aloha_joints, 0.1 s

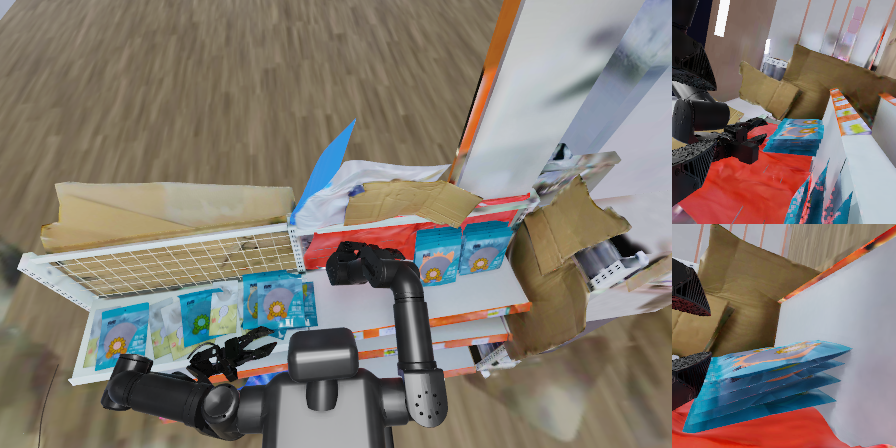R joints -110 -1 153 -87 4 61 99, 497 -311 204, 1 -93 -38, 98 9 -20, 35. L joints 97 105 20 -105 -103 66 41, 260 179 151, 31 -95 4, 91 28 -31, 47. Camera -111 -39 1375, 56 -1 -83, -5 -100 -2
[1.685, 1.825, 0.349, -1.824, -1.797, 1.157, 0.710, 0.49, -1.922, -0.010, 2.669, -1.526, 0.062, 1.062, 1.731, 0.37]

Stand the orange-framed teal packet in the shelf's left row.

[1.685, 1.825, 0.349, -1.824, -1.797, 1.157, 0.710, 0.50, -1.956, -0.010, 2.641, -1.595, 0.103, 1.099, 1.792, 0.38]
